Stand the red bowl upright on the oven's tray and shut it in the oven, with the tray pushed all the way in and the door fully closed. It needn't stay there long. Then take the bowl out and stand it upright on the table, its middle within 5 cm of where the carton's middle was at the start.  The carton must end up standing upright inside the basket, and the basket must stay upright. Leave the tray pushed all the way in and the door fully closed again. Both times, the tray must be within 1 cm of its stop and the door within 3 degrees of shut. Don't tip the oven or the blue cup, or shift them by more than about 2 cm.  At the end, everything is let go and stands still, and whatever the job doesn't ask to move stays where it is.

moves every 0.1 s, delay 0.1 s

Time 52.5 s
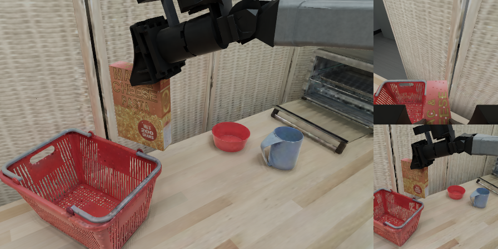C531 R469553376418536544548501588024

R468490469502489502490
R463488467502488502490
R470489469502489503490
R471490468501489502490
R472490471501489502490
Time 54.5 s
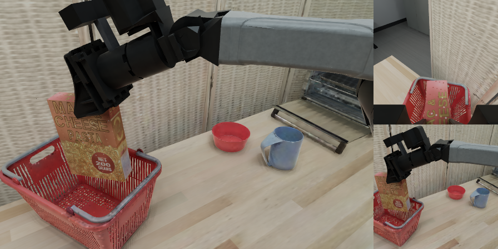C531 R450560359413542527530501596024

R489490489502496506490
R491491490502496506490
R493489494502497505490
R496491499502499504490
R499491502501500503490
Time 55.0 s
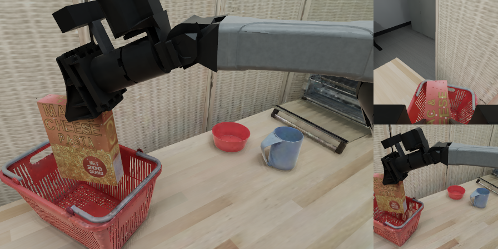C531 R447559356411538524526501597024

R501493502
R502496501
R503497501
R503498501
R503497501
R503497501
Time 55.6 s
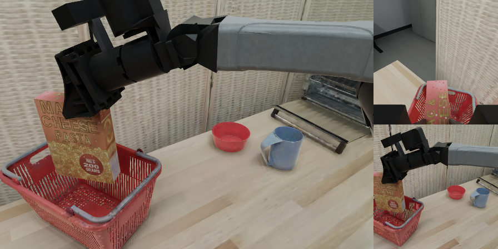C531 R446559356410537524526501597024

R502496500
R502496500
R502496500
R502496500
R502496500
R502511500
R502527500
R500534500
R496537501
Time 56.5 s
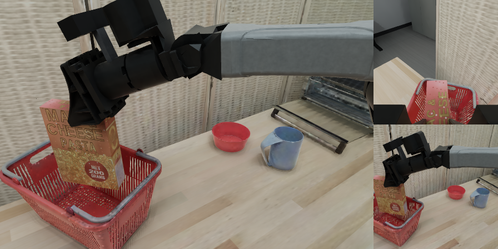C531 R449569356412541523526501597024

R493534502501500504490
R492527503502501505490
R492524503502501506490
R491520504502501506490
R492521505502501506490
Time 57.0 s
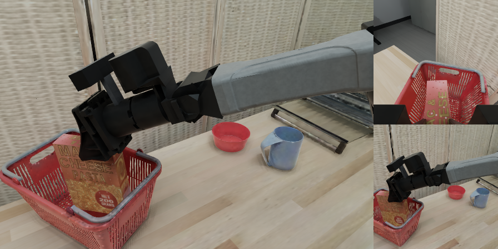C531 R449583356411540523526501597024

R492518504502501504490
R492518504501501503490
R492517504
R493521504
R495523503
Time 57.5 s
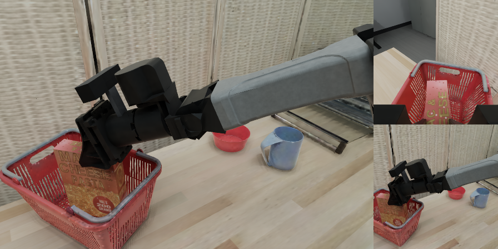C531 R449584356410536524526501597024

R495526503
R495528503
R495530503
R496533503
R496534503500501497490
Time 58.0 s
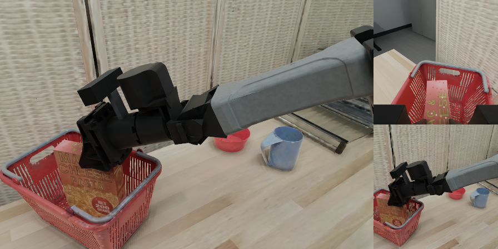C531 R448585356409534524526501597024

R496532502499501497490
R496530503499501497490
R496529503499501496490
R496528503499501496490
R496529502499501496540
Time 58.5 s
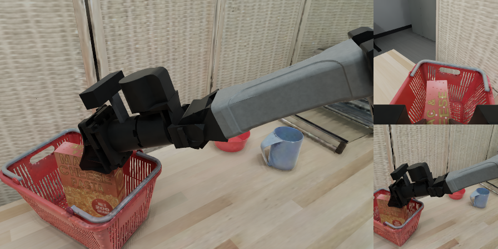C531 R448587356409533524526501597024

R497526503499501496540
R499517502500501497540
R500506501500501499518
R500499501
hold
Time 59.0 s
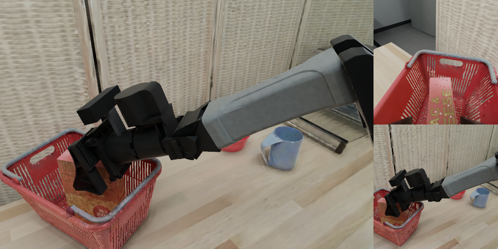C531 R447593356410537524526501597073

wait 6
R503487500501500502500
R505474499502500505500
R507462498502500507500
R509448498503500509500
R508433498504500512500
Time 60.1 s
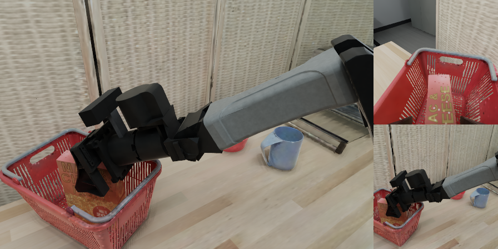C531 R449592356410536524526501597073

R509429498504500513500
R522443504504502507500
R534460509504504501500
R544473513504505496500
R538484514503505494500
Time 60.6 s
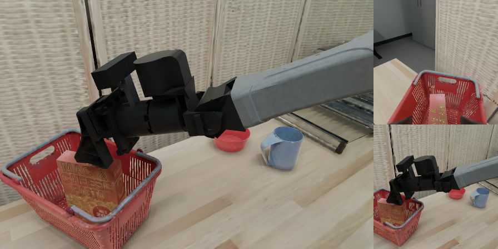C531 R456574357408527527528498596073

R540489518503506493500
R543492519503506491500
R551494519503507489500
R541491515502505492500
R541491517503505492495
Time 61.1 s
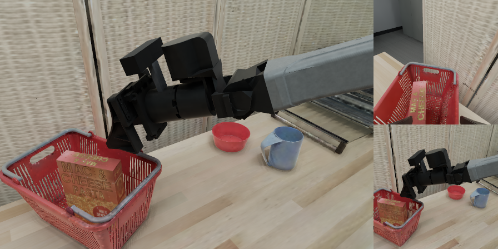C531 R468572363412532534534493594073

R542495519503505492495
R548500523503506490500
R540499518502505491500
R539498518502505492500
R540499518503505491500
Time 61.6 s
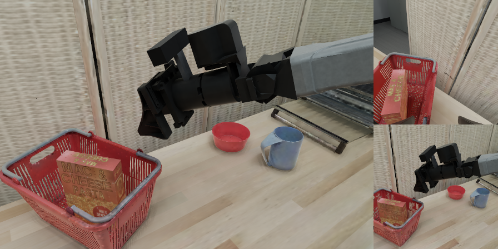C531 R481572372417538542540487591067

R546502522503505490500
R538500518502504492500
R539499518502504492496
R539500517502504492500
R545501519503504491500
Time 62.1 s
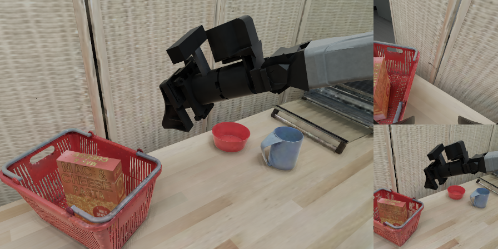C531 R492573381424543548545482587060

R537499514502503493500
R536499513502502492500
R537500514502502492500
R543501518502503491500
R536500513501502493500
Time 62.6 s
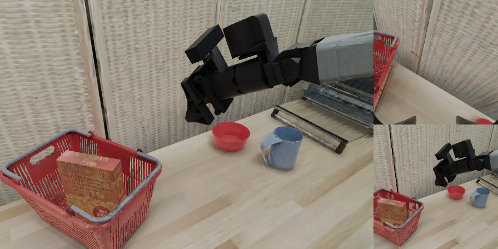C531 R505575391432547556550474583061

R535499512501502493496
R535500511501501493500
R541501515502502492500
R533500510501501493500
R532499509501501493500
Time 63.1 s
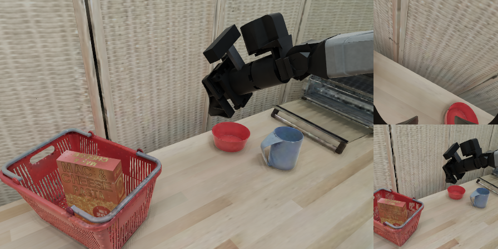C531 R519577401442551563554467577056

R532499510501500493500
R539500515501502492500
R533499511501501494500
R531500510500501494500
R530501510500500493500
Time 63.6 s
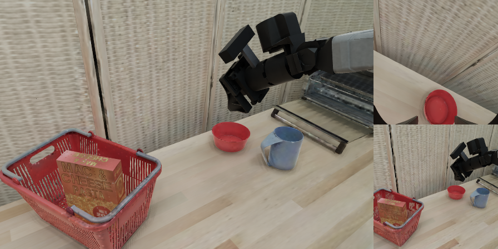C531 R531578409450553568556460573056

R536503515501501492500
R530502511500501493500
R528504512500500493495
R528506513499500493495
R534508519499502492500
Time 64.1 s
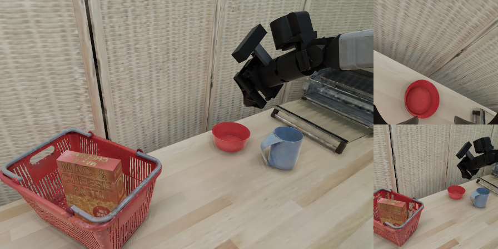C531 R544578416458554573557453568048

R527508515499501493500
R525507516499501493500
R525503518500501493500
R532502524501502493500
R526499521502502495500
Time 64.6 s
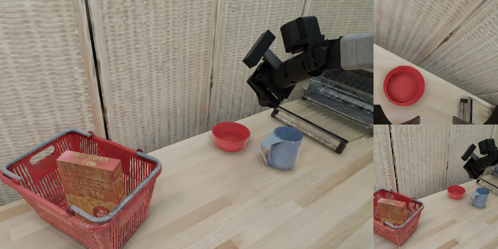C531 R555583423467558574557449565050

R525495522503501495496
R524492525504501494500
R529491531505502494500
R524490526505502495500
R525490527506502495500
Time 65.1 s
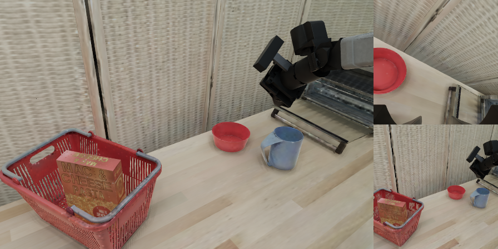C531 R567586430476561576556445562044

R525489529507502495500
R531489535507503494500
R526488529507503495500
R527488529507503494500
R527487530507503493500
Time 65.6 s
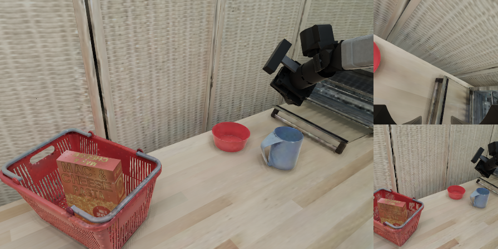C531 R578589439484560578554439558044

R533488536507504493500
R530488530507504494500
R531490529507505493495
R530492530507504493495
R534493536507505492500
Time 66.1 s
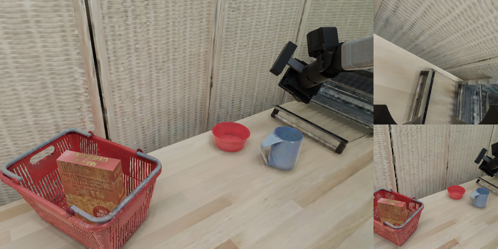C531 R588590447492559581552434554036

R529491529506504493500
R530492529507505493500
R530492531507505493500
R534495537508505492500
R529494529506504493500
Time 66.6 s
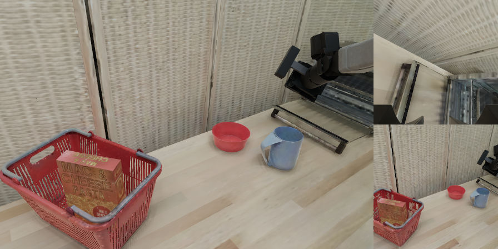C531 R599594457501556583550428548038

R530496528506505493500
R530495530507505492500
R533496537508506491500
R529495529506505493500
R531497521505505494500
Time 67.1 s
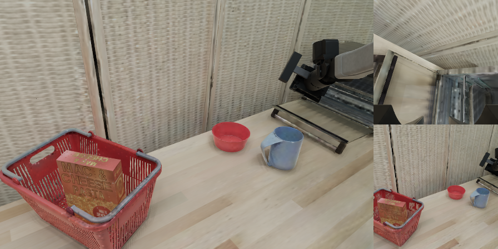C531 R611599467512553584546422543038

R530495516504505495500
R529494516504505496500
R525494515504504496500
R522496510503503497500
R518496507502503498500
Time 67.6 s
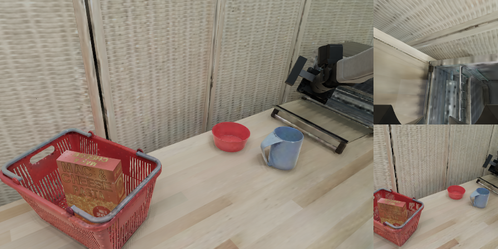C531 R618601469517552584546421540038

R516495506502503498500
R516494506502503499500
R515495506502502499500
R515495505502502499500
R515496505502502499500
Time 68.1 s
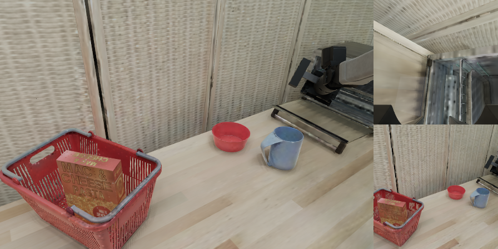C531 R623603469520553583546421539038

R513496505
R510495506
R507495506
R505495506
R505495506
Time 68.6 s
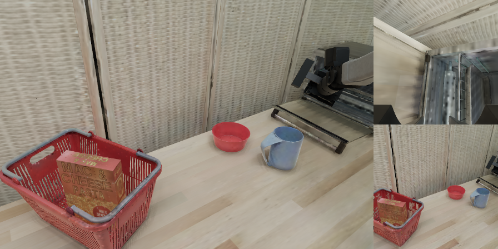C531 R624603469521552583547420539038

R505495506
R505495506
R504494504
R502495503
R500497501
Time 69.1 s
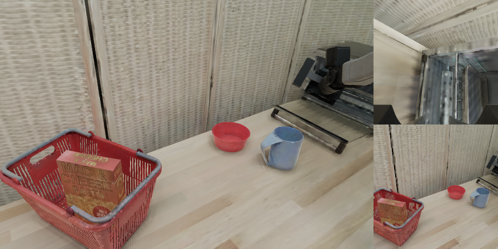C531 R626602470522551583546419537038

R498499501
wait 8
R499494500501500500500
R499487500502500500500
R508487498502502500500
R518488496502503500500
R526489493502505500500
R533490491501506500500
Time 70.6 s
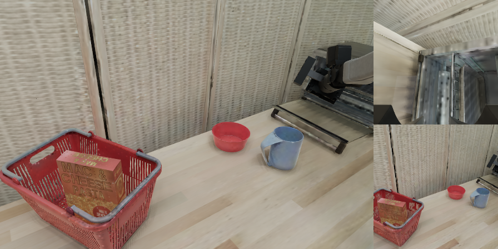C531 R629601470524550583547419535038

R531490491501506500500
R527490492501505500500
R522490492501505500500
R519490493501504500500
R517491493501504500500
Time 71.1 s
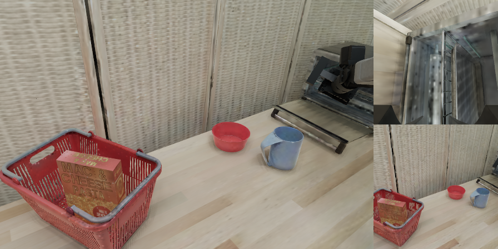C531 R637601468528550582549419533038

R520491492501504500500
R519490492501504500500
R518491492501504499500
R518491492501504499494
R518491492501504499494
R518491492501504500488
R515493492500504500488
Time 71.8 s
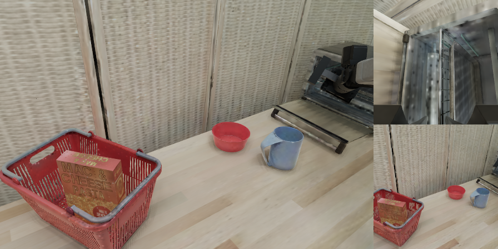C531 R638600468528549582548419532029

R515493492500504500494
R512498490498503500492
R512498491499504500490
R511498491498504500492
R511499490498504499494
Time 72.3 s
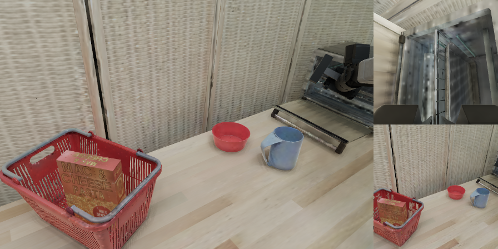C531 R639599469527548584548418531011

R510499491498504499495
R510499491498504499495
R502499486498504499504
R493500481498504499500
R483500475498504499500
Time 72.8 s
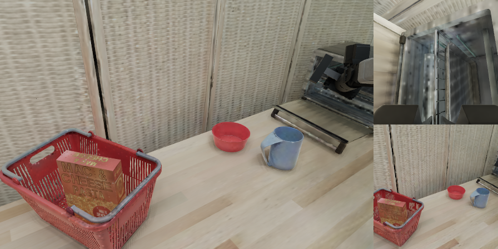C531 R638599468525547584549419531011

R476500471497506498500
R471500468496506497500
R470500467496508496500
R480500473496508496500
R481500473497508495500
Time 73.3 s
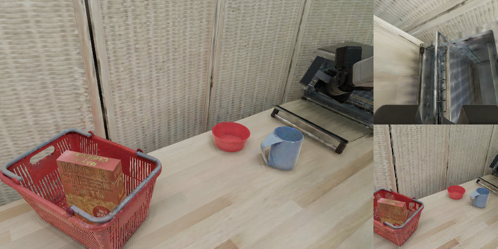C531 R624599459523549584550420533011

R477500472497508496500
R482500474497508496500
R481500473496508495500
R482500475497508496500
R480500473497508496500
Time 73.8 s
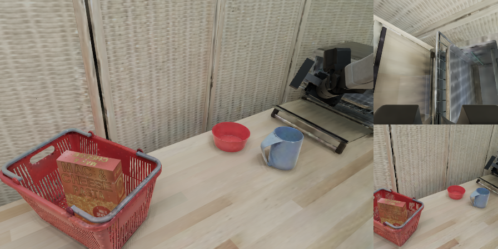C531 R615599454523549584550420533011

R487500477497508496500
R490500479497508495500
R492500481497508495500
R491500480497508496500
R491500480497508496500
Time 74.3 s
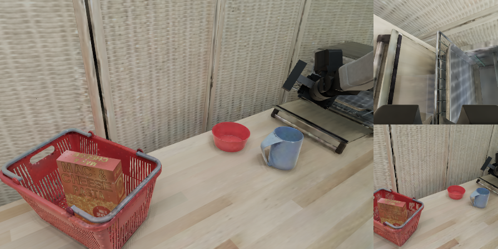C531 R609599450523550584550420534011

R492500480498508496500
R492500481498508496500
R493500481498508496500
R494500482498508496500
R496500483498508496500
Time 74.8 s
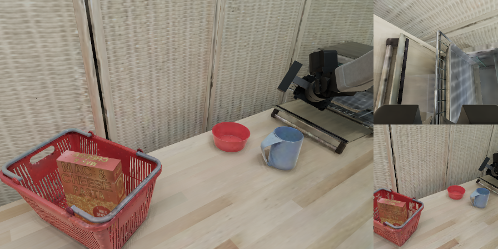C531 R606599448523550583550420534011

R498500484498508496500
R500500485498507496500
R500500486498507496500
R501500486498507496500
R501500486497507496500
R501500486497507496500
R501500486498507496500
R501500486497507496500
R501500486497507496500
R501500486497507496500
R501500486497507496500
R501500486497507496500
R501500486497507496500
R501500486497507496540
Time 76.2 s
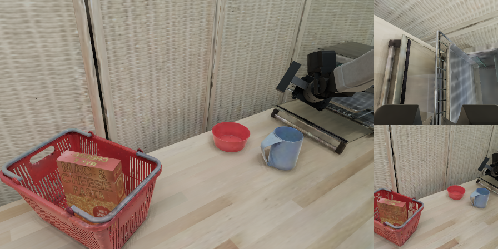C531 R605599448523550583550420534011

R501500486497507496540
R497500490499504497534
R486501501501498500512
R479503508502494502500
R479502510502493503500
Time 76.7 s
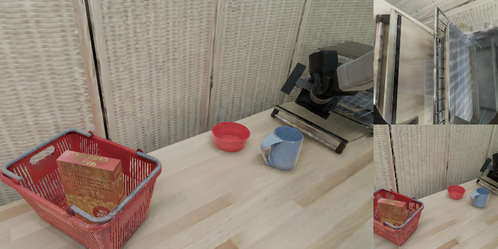C531 R612598442538551577549418530055

R480502510502493503500
R477495506503492503500
R477487502505492503500
R477479498506492503500
R477471495508493503500
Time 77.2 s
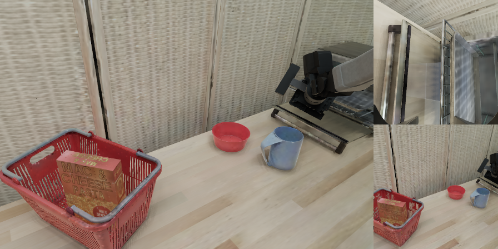C531 R605598441533552579548419533055

R469471495506493506496
R461478494502493509500
R456487492498494511500
R454493490494494512496
R454490491493494512500
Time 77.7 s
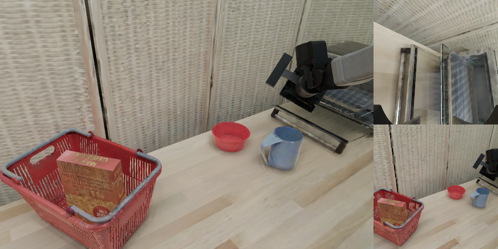C531 R589591437521553582553423536045

R456486491494495513500
R456485490495495513500
R455487488495495513500
R455490488494495513500
R454493488493495514500
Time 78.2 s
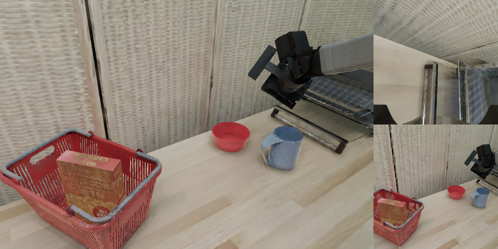C531 R573589434510559580559432543043

R454495489493495514500
R455499489493495513500
R454506488492495513500
R453512488492494513500
R454516490491494512500
